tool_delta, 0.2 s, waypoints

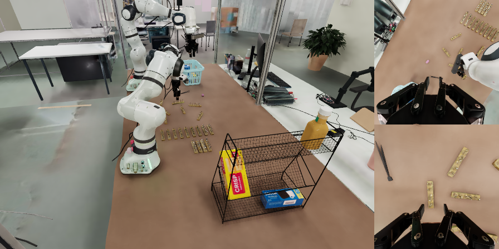R -92 795 1569, -2 100 1, 37 2 -93, 59. L 45 478 1708, 8 99 -8, -74 1 -67, 34. Camera 865, 0 57 82, 100 0 0

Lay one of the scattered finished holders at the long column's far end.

R510486510498501502501 L500500500500500500499
